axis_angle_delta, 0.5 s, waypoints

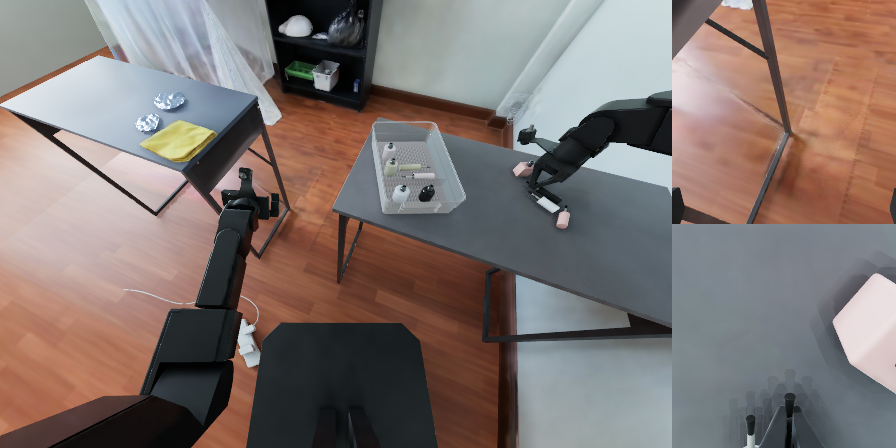R 579 -482 22, -4 -1 -100, 58 -81 -1, 3. L 610 259 -72, 85 7 -52, 1 -99 -13, 99. Base. Camera 218 25 439, 50 0 -87, 0 -100 1

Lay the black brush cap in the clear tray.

right position: 2.3 2.8 4.6; rotation: 0.05 -0.27 0.96 3.5; gripper: 0.0
